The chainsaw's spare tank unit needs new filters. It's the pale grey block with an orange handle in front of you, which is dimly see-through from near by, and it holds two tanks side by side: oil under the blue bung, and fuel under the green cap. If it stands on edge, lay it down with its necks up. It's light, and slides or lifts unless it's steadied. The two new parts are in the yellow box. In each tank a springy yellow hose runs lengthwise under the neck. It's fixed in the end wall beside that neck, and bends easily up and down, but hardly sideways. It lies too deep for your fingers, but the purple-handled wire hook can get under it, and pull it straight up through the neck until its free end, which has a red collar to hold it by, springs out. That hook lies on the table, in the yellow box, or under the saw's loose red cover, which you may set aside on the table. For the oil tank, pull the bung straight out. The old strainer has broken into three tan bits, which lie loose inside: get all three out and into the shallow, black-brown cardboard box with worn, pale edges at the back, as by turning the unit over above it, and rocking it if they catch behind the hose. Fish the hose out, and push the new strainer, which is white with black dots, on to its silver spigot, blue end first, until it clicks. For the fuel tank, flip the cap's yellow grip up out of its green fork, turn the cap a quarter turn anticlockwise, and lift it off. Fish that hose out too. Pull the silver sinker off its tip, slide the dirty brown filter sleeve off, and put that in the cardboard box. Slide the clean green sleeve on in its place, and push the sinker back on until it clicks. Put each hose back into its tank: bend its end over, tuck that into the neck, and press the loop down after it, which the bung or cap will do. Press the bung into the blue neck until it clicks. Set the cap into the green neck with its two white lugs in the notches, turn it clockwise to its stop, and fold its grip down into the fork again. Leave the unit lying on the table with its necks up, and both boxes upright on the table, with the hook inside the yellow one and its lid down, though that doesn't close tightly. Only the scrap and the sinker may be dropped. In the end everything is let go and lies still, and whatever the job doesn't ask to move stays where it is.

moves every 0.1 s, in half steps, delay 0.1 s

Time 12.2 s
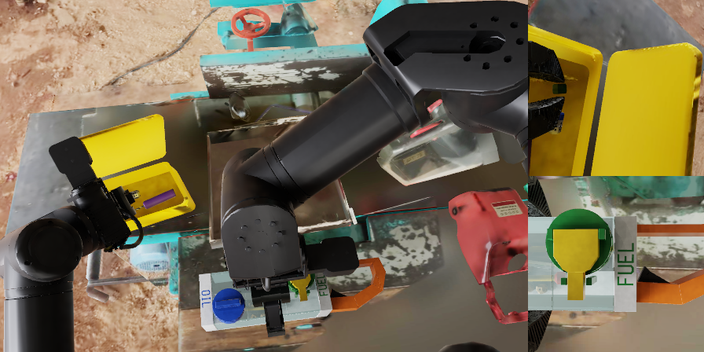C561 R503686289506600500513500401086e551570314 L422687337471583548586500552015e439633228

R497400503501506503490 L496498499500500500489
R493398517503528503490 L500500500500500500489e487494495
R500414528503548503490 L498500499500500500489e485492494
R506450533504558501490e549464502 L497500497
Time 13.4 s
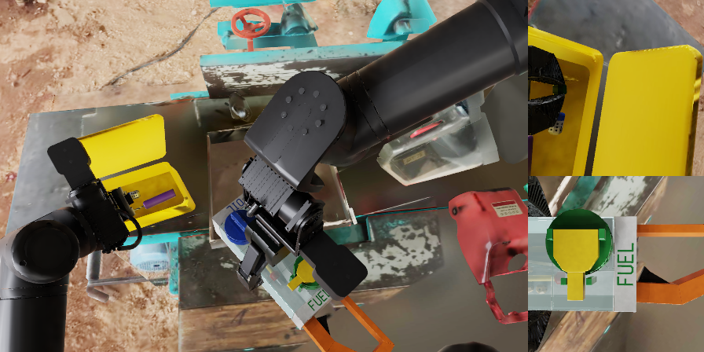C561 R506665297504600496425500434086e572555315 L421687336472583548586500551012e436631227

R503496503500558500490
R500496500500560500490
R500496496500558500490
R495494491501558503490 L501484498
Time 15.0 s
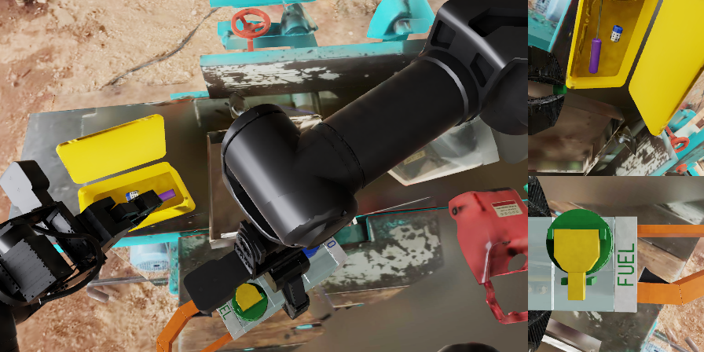C561 R501672291495600498447499585086e564575318 L454660324535570563568435534012e435638212

R502572490e482508497 L579480463511508444490
R500550496e484486498 L583478464511508444490
R504528506 L583480464511510444490
R498514506 L568484469510508454490
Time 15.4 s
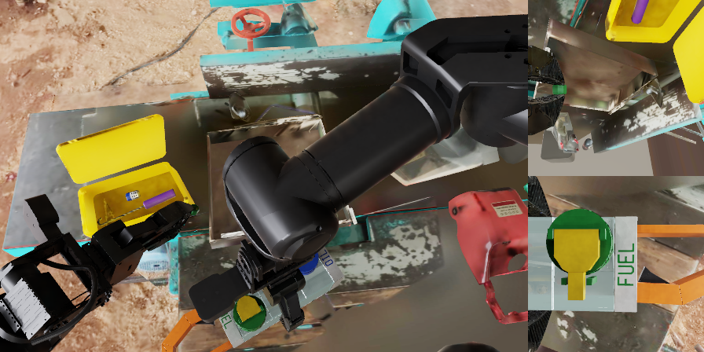C561 R501685289496600497450501587086e561579317 L472654317563543565538410522012e440644204

R497510501 L550492477508506464490
R498506499 L527494487504502480490e508506484
Re494490500 L506504496e494500487
Re494490500
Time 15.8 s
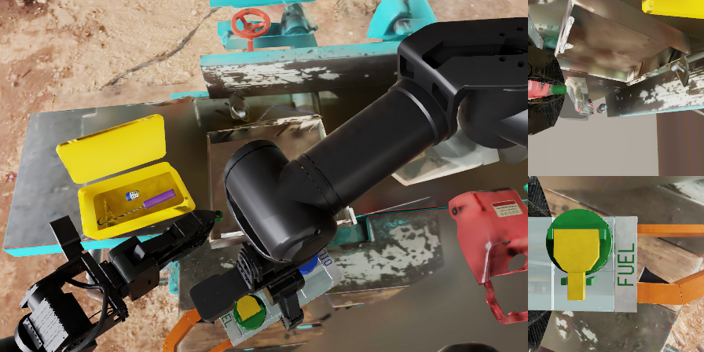C561 R501687289495600497450500587086e561580317 L480652314572525564519403517012e445648201

hold
hold
hold
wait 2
R497502501500500500514
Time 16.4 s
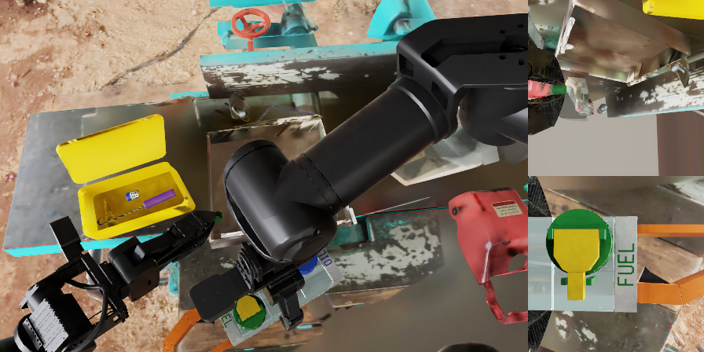C561 R501687289495600497450500587086e560579317 L480652314572526564519403517012e444647200

R497500501500500500509
R497500501500500500508
R500500500500500500505
hold
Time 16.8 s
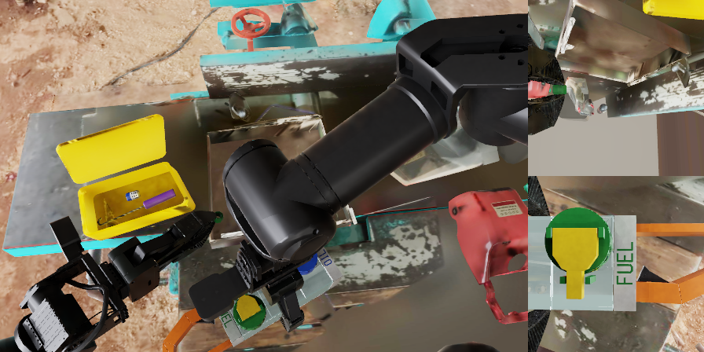C561 R501687289495600497450501587094e560579317 L480652314572526564519403517012e444647200

hold
hold
R500480500
R500460500
R496430505
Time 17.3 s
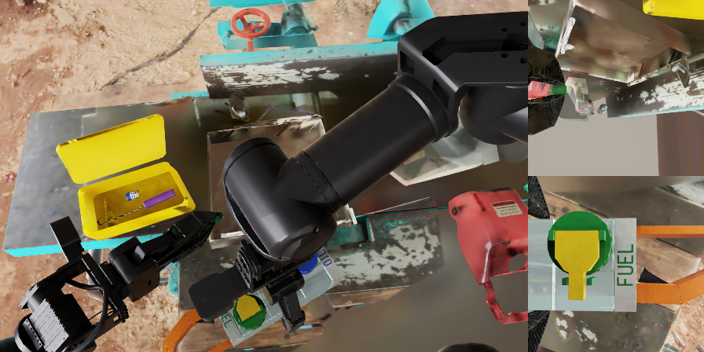C561 R501685289496600496451501587095e561577317 L480652314572526564519403517012e444647200

R495410507500498504500
R485404526491496518500e572428503
R479406543482494529500e618442501
R484422562479494537500
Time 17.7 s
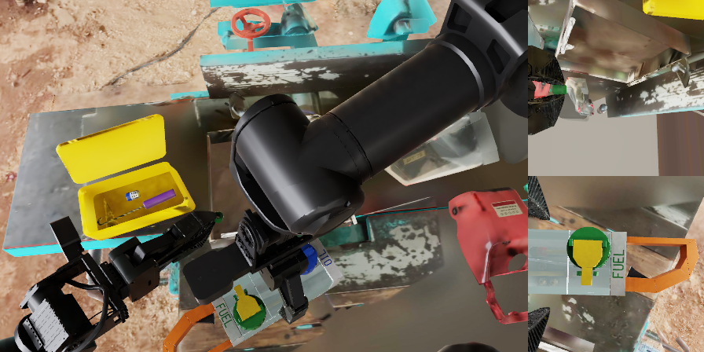C561 R499668290488599490448503585095e570568317 L480652314572526564519403517012e444647200

R485438561474494539500
R491450561472494538500
R488450564472496538500
R487454566470496538500
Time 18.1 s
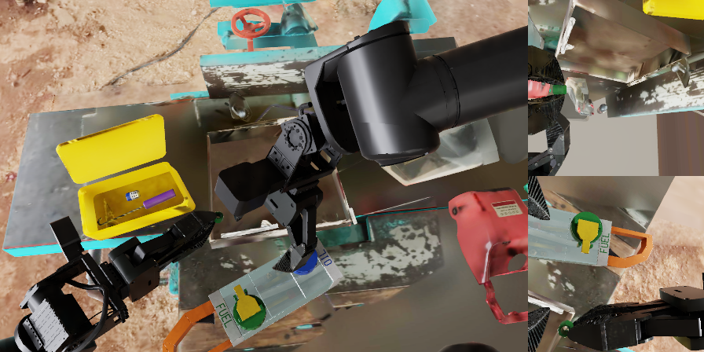C561 R493654301462587470440502580095e595568316 L480652314572526564519403517012e444647200

R485458565470496538500
R483478564470496538500
R481494564470494538500
R488512551476496529500
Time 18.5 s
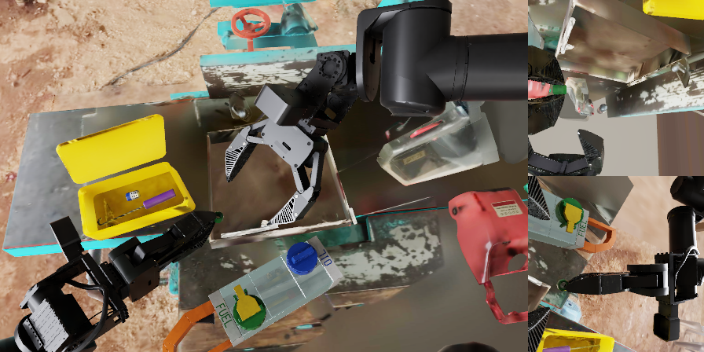C561 R489644313442564450435500576095e603577314 L480652314572526564519403517012e444647200

R488518536480498522500
R492512516489498511500
R498512506
hold
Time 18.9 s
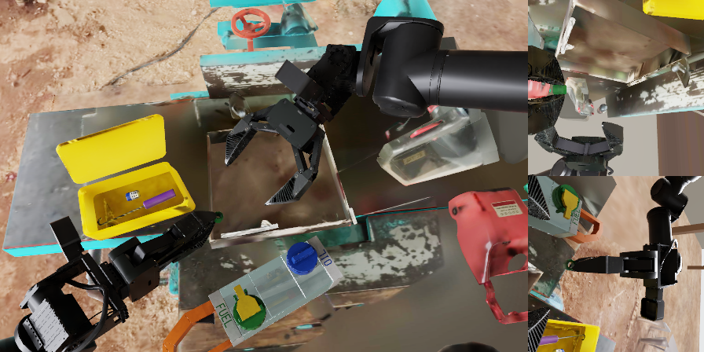C561 R487646320435550443434500575095e599585315 L480652314572526564519403517012e444647200

hold
hold
R492504493500500500460
R487510490500500500460
R480518481498500499460
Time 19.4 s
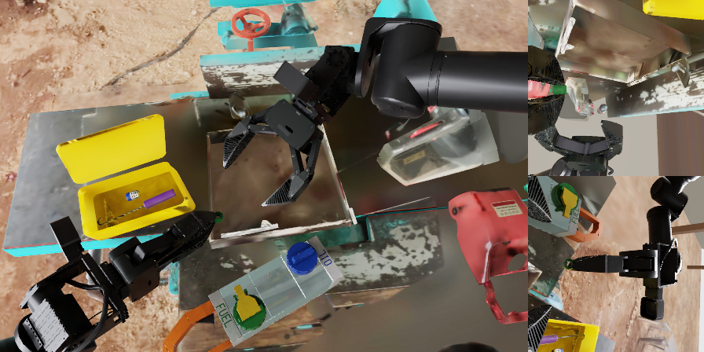C561 R487646320435550443434500575091e599586315 L480652314572526564519403517012e444647200

R476524480498500499460
R478522479498498499471
R482520480501498498481
R485516483501500498491
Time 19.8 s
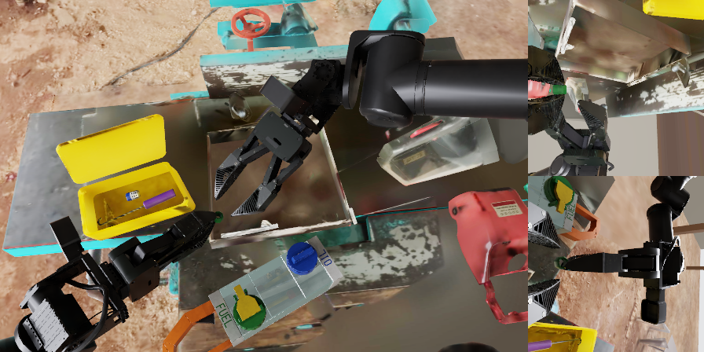C561 R482650316435550442434500575035e595587316 L480652314572526564519403517012e444647200

R488514482
R491512486
R492510488
R497506492
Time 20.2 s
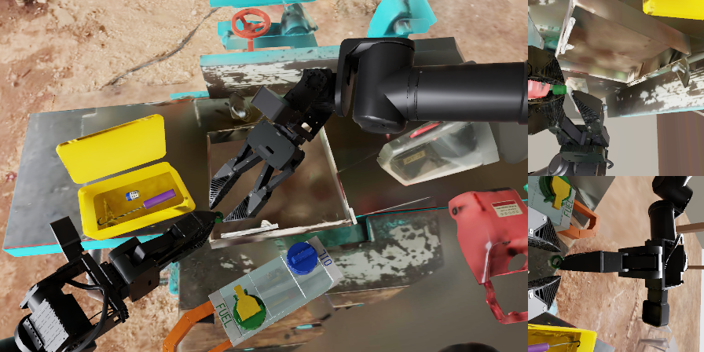C561 R479652314435550443434500575030e594588316 L480652314572526564519403517012e444647200

R500506496
R501504496
R501504496
hold
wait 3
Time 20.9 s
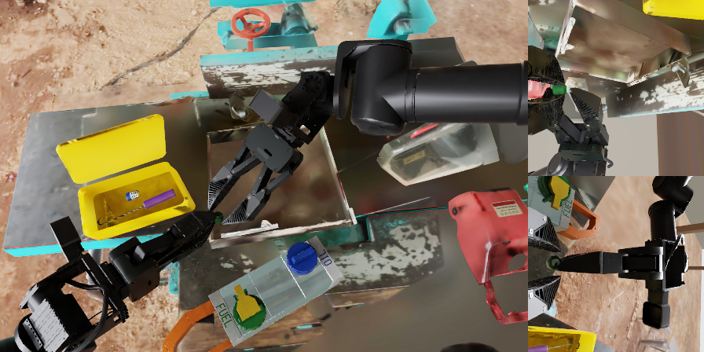C561 R479653313436550442433500575030e593588316 L480652314572526564519403517012e444647200

hold
hold
R500500500500500500470
R500500500500500500470
R500500500500500500479
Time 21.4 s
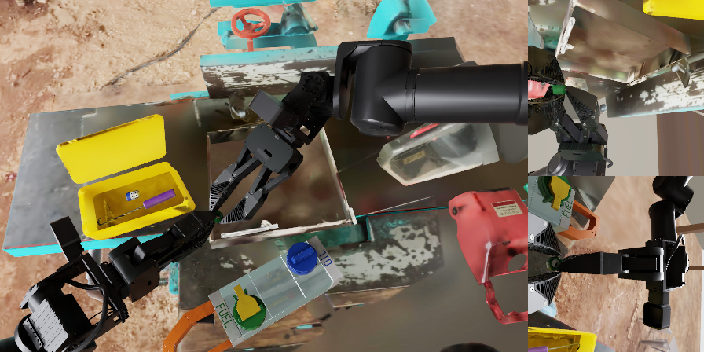C561 R479653313436550442433501575019e593588316 L480652314572526564519403517012e444647200

R500500500500500500484
R500500500500500500484
R500500500500500500484
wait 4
L501498498500500500530
L501500498500500500530
R499500502 L500500500500500500526
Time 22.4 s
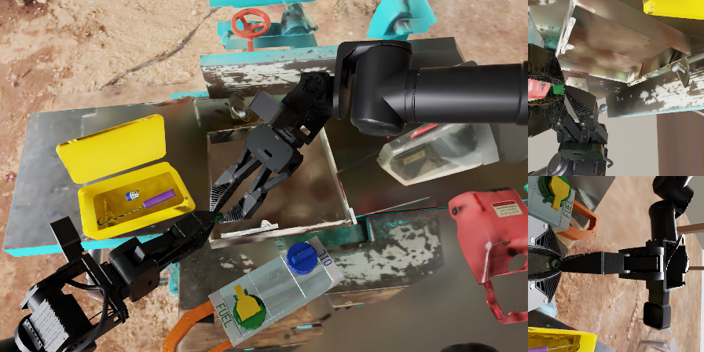C561 R479653313436550442433501575016e593588316 L480652313572526564519403517022e444647200

L498500499500500500511
R505496504 L491498494
R508494507 L487496490e479492487
R535488510501504498490 L471494486500500506500e470486484
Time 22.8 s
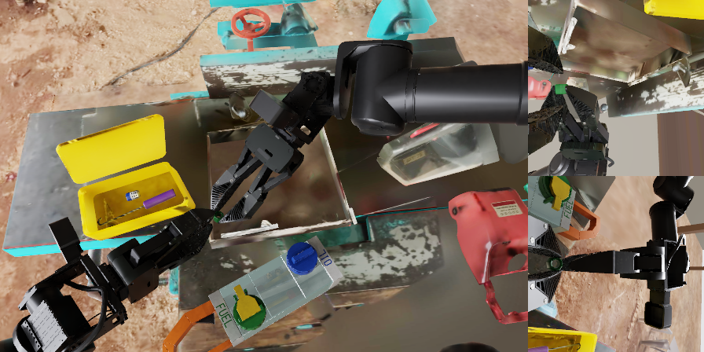C561 R480653313436550442433501574016e595588316 L479651313572525564519403517040e443647199

R560484511503506497490 L461492485497498514500
R595488505507510494490 L454488503496496526500
R613492497507514492490 L451490519495496539500
R621492492506516491490 L455492527496496542500
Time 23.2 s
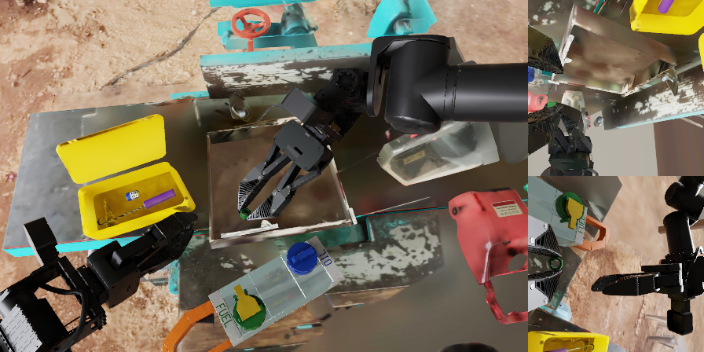C561 R490651314435554446436501577016e604585313 L473651311569534564528406520040e438644197

R621492492506516491490 L456498530495496541500
R617508493507516492490 L457510528495494541500
R613524493507516492490 L456518530494494543500
R606548493506514491490 L457526528495496541500
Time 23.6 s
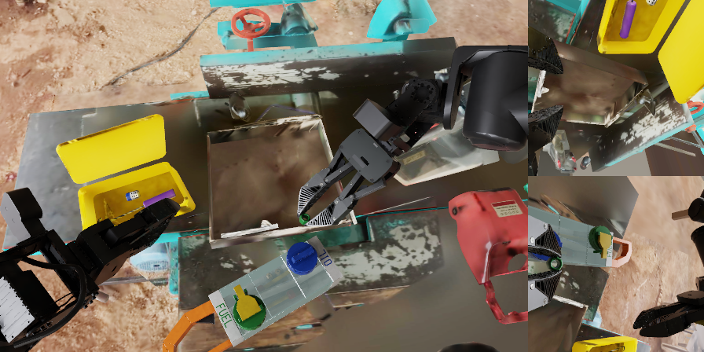C561 R517653311434561456445501584016e628581298 L462654317550559564557422527040e431639203

R600562492503514493490 L457528528495496541500
R597572489503514493490 L455532527493496540500
R597576489503514493490 L458530529493496540500
R596576486501512492490 L457530528495496541500
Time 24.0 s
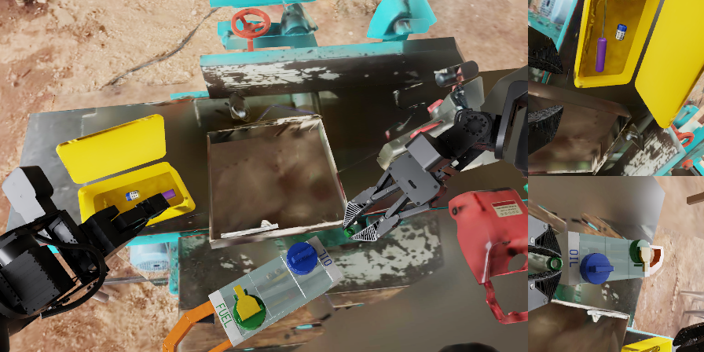C561 R537665310434566465453499588016e639582285 L452661322527574562576444533040e430635209

R599576490502512490490 L459530527495496541500
R571572494503510493490 L459532527493496540500
R545570496500508496490 L461532528493496540500
R521554495 L459532527493496540500
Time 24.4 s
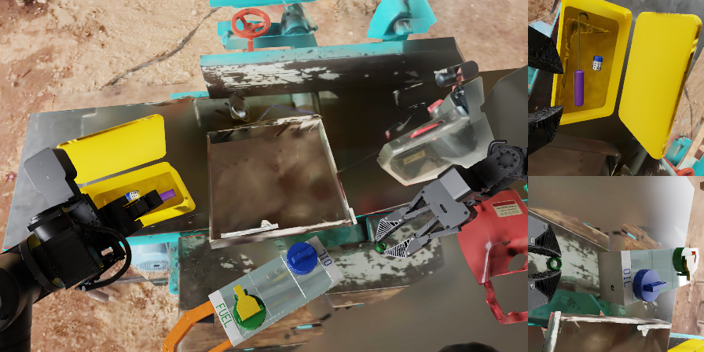C561 R553680309435570472459499591016e643582279 L442668327501581558588471539040e430633215

R509540495 L461532528493496540500
R501524498 L467526523494496532500
R501518498 L477520519495498524500
R502508501 L485510511497498512500
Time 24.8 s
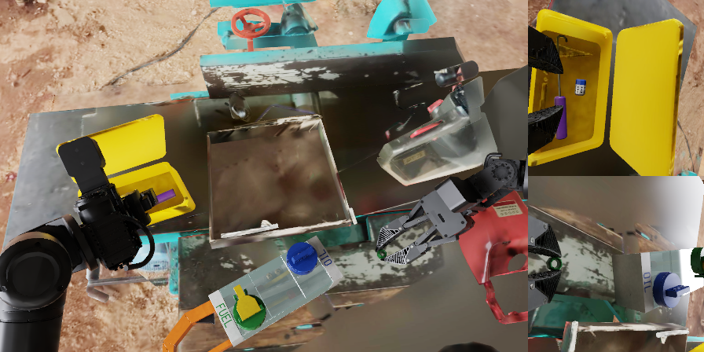C561 R554687308435570472460500592016e641584282 L435674331480582554591494542040e432632221

L498500506
L497496501
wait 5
L496506509502502501500
R498500499 L494516515502504501500
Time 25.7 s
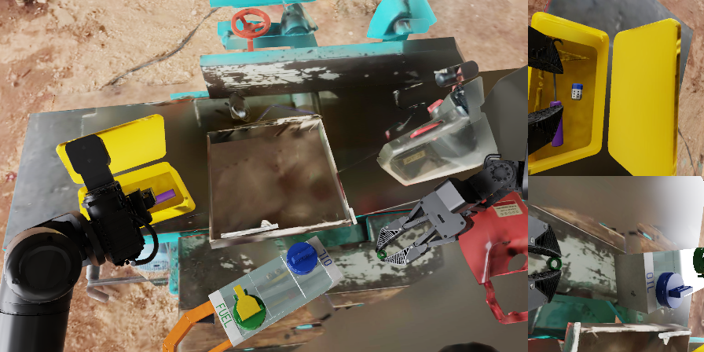C561 R555688308435571471460500592016e641584282 L434676333476581554591499542040e433631223

R500502500 L493530519499508502500
L491536522497510501500
L490534520497506501500
L491528518
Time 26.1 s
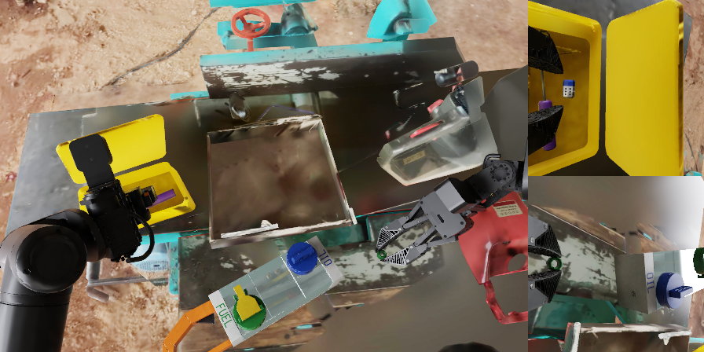C561 R555688308435571471460500592016e641584282 L432681337478581555593499537040e432630224

R500502500 L496526516500502500500
L497522514
L496518509
L499514508
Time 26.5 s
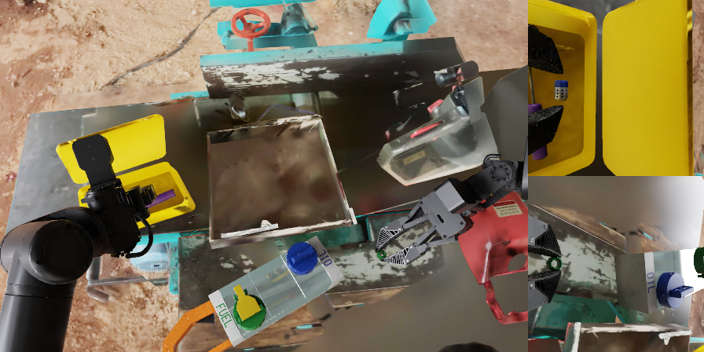C561 R555688308435571471460500592016e641584283 L431686340479581555593499536040e433629226

L499510504
L500504500
hold
hold
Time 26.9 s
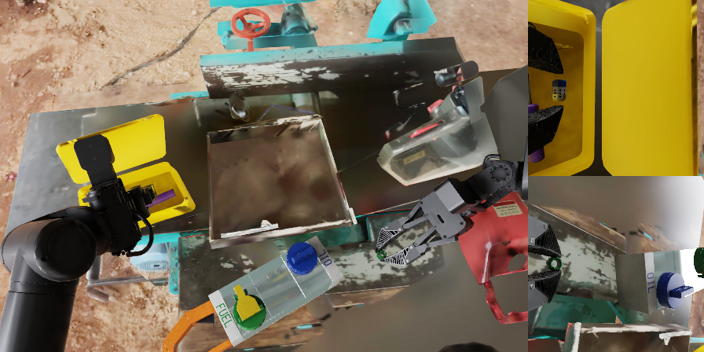C561 R555688308435571471460500592016e641584283 L431687341479581555593499536040e433629227

R500502500 L500502500499500502460
L500504500499500502460
R500502500 L502504501500502500469
R498502499 L502504501498502499474
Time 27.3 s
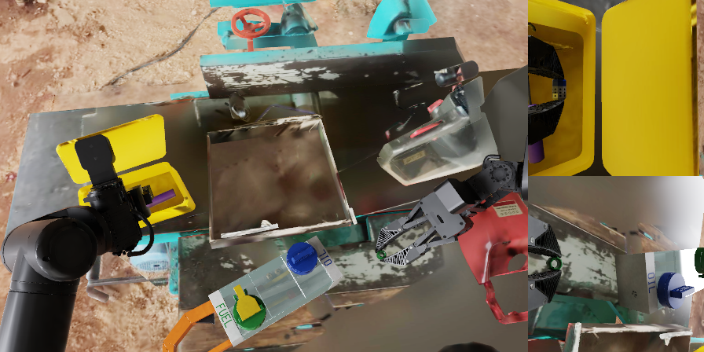C561 R555688308435571471460500592016e641584283 L431687341479580555593500536026e433629227

L499504497498500499474
L501504498500500500474
L501504498
L501504498
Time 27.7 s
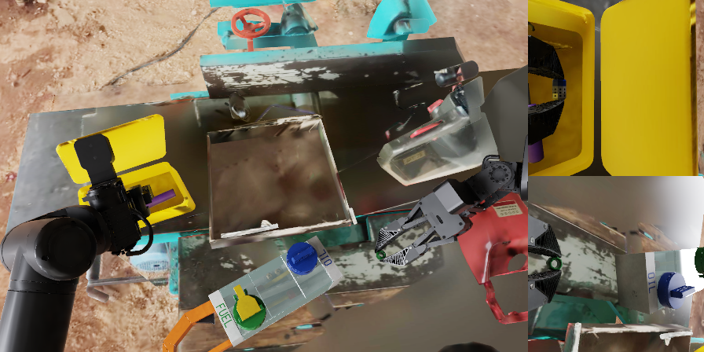C561 R554689308435571471460500592016e641584283 L431687341479581555593500536026e433628227

L501504498
L501504498
L501504498
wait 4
R500500500500500500514
R500500500500500500514 L501502498
R500500500500500500512
R502500501500500500505 L501502498
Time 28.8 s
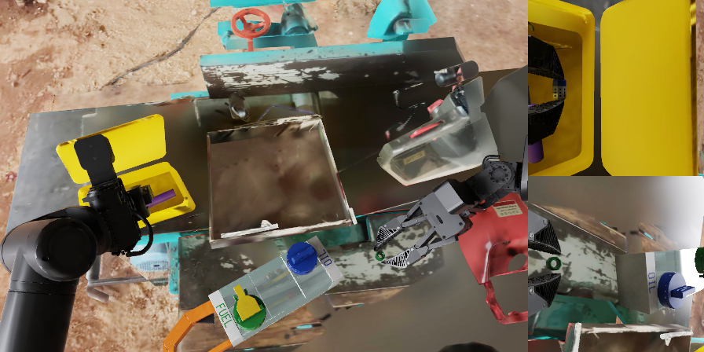C561 R554689308435571471460500592024e641584283 L431687341479580556593500536026e433629227

R500486500 L501488496
R500474500 L502472494
R489448506 L504446495
R483430510501498503500 L503426497
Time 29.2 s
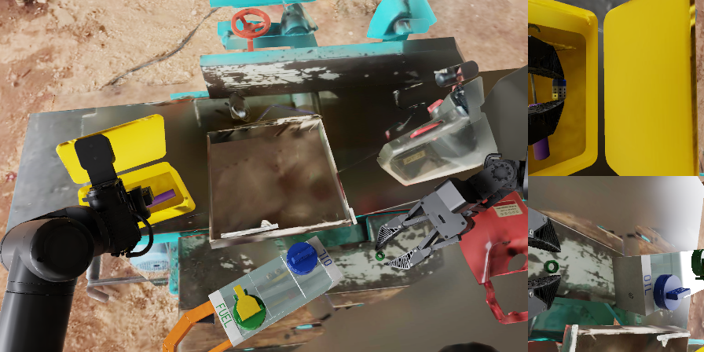C561 R555686307436571471460502592029e642583281 L431685339479581554593500536026e432628226

R454418514502494507500 L521418491505500483490
R432420518501492509500 L537418482506502468490
R422420517498490510500 L544438476510502459490
R422420518499490508500 L553458474510502452490
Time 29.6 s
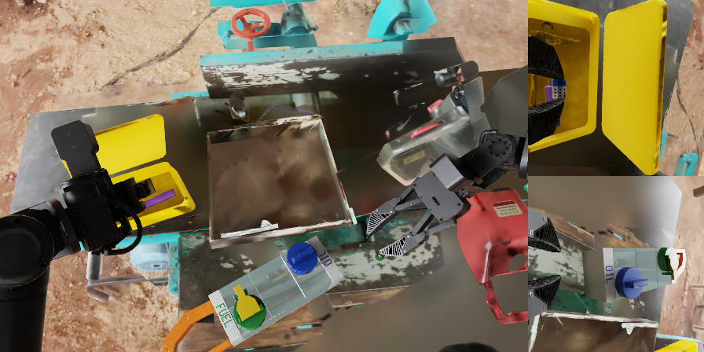C561 R545671309435568467456502590029e642582281 L439671336493582556593484534026e431628225

R421420516499490508500 L556470468508502452490
R419418515499488508500 L556468468508502452490
R419424515499488508500 L556468468507502451490
R418426517499490508500 L556470468507502449490
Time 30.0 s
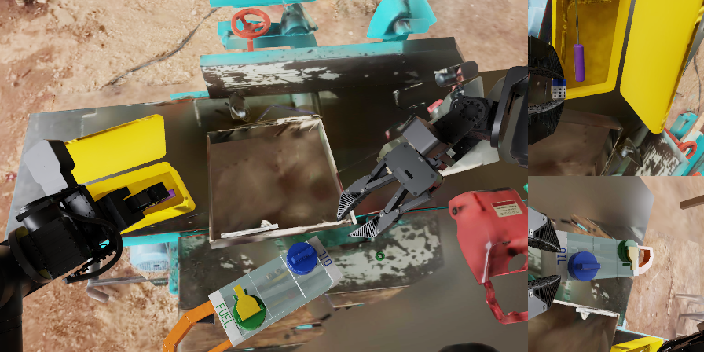C561 R530656311434564460450502587029e636581289 L452664329524576560582451529026e430633217

R411444518496488509500 L557470471509502450490
R402458519496486509500 L556472468507502451490
R396482517496486509500 L558470467507502451490
R395494516496486509500 L557470469507502451490
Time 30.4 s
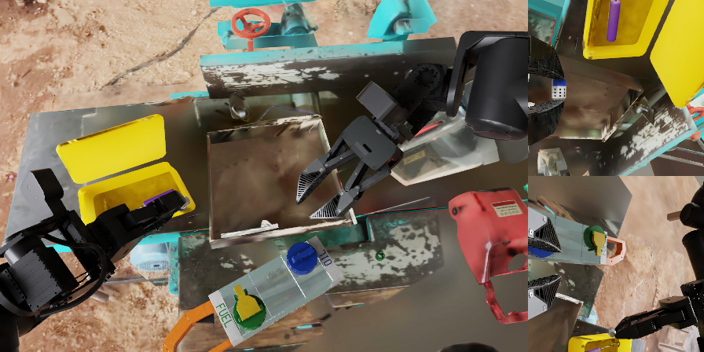C561 R512646314434558453443502582029e624581301 L465658322551559563559423524026e433638209

R395504514494486509500 L558470467507502449490
R393502514494486509500 L558470467507502449490
R412504510494488509500 L547478473505502459490
R430502509497490507500 L536484480504502469490
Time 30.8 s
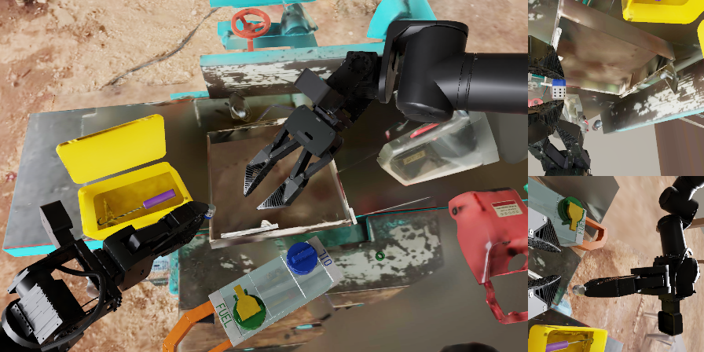C561 R492646317435552445436500577029e606583313 L478652316569534564529406519026e439644202

R464502505e458500513 L514488491502500484490
R486498503e483492506 L503494499
R500500504 L497492503
R500496506 L497492503
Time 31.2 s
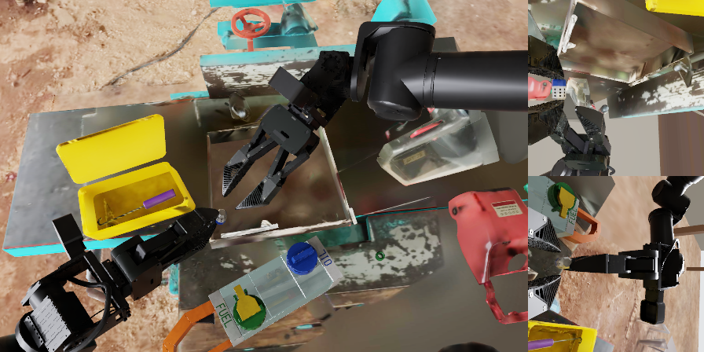C561 R485647318436550442433500574029e597584316 L481651314573527563520404518026e442646199

R499496504 L497492503
R499496504 L497492503
R499496502 L497494503
R499496502 L497496503
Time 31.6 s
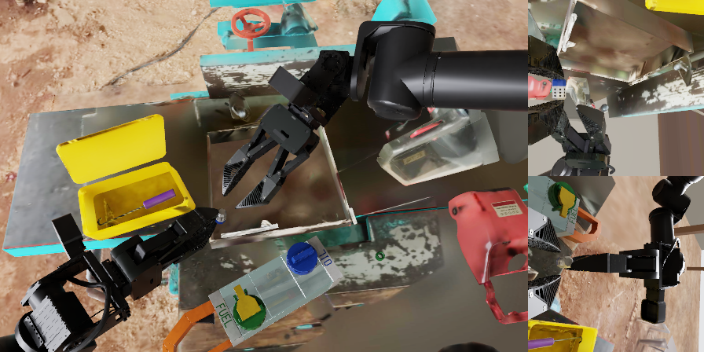C561 R485647318436550442433500574029e597584316 L481651314573526564520404518026e442646199

R499496502 L497498501
R499496502 L497498501
R499496502 L497498501
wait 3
R497502497
R494506493
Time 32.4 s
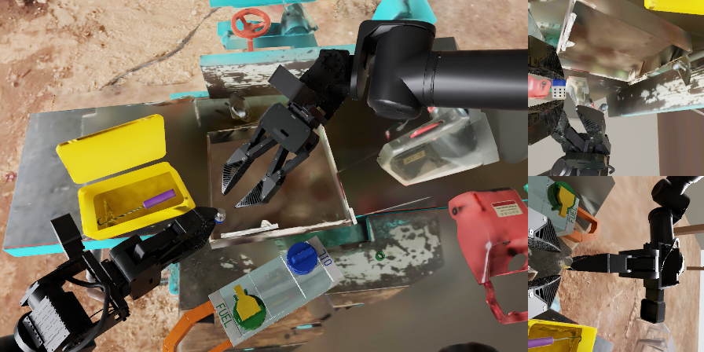C561 R485647318435550442433500574029e597584316 L481650314572526564519403517026e442646199

R488512487
R484518481
R483520478
R485520479
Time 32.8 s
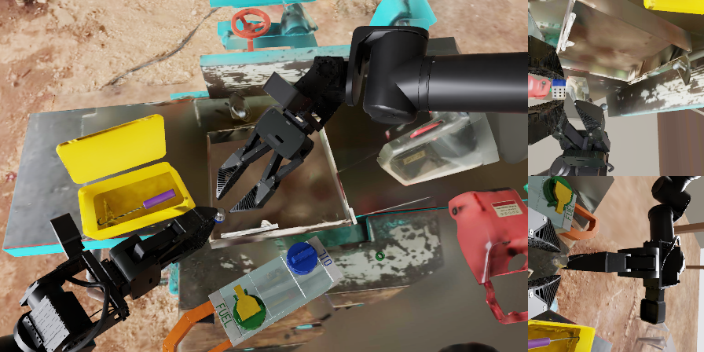C561 R482648316435550443434499575029e596585316 L481650314572526564519403517026e442646199

R488518482
R491514484498500499500
R496510490
R498506493
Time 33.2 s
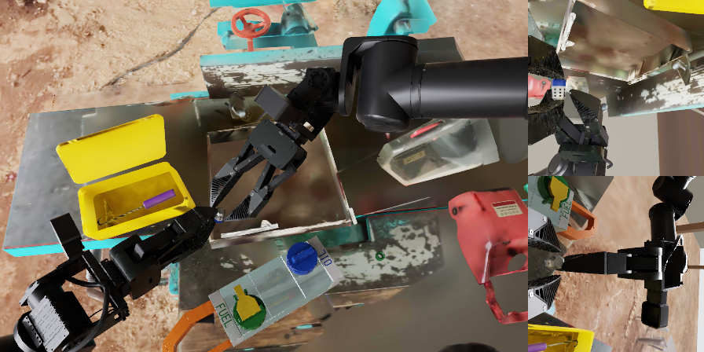C561 R480651313435550443434499575029e594586316 L481650314572526564519403517026e442646199

R499504497
hold
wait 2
R501502498499500497471
R500502500501500498471
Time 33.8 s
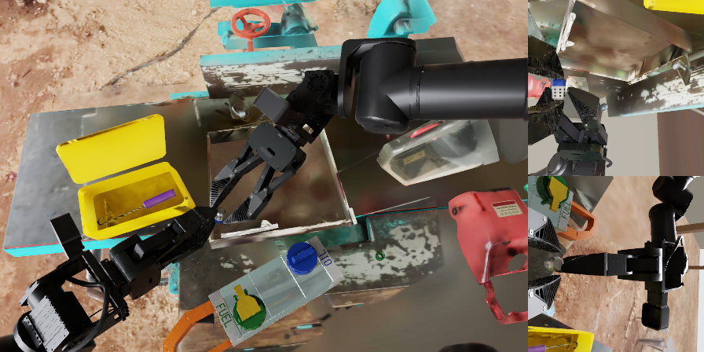C561 R480651313435550442434500575025e594586316 L481650314572526564519403517026e442646199

R500500500500500500480
R500500500500500500484
R500500500500500500484
R500500500500500500484
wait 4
L500500500500500500540
L500500500500500500540
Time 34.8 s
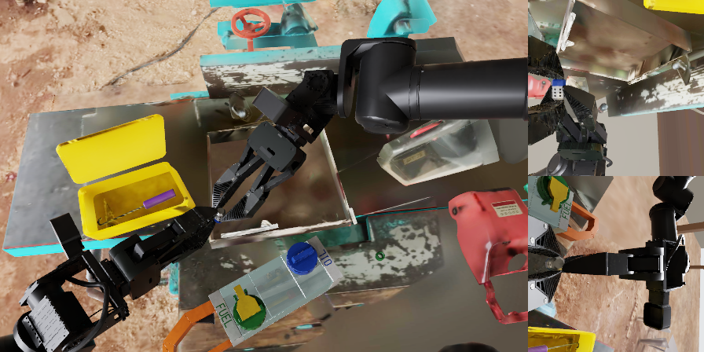C561 R480651313435550442434501575016e594586316 L481650314572526564519403517028e442646199

L500500500500500500540
L500500500500500500540
R505496504 L491496494500500500534
R509494506 L485494488500500500524
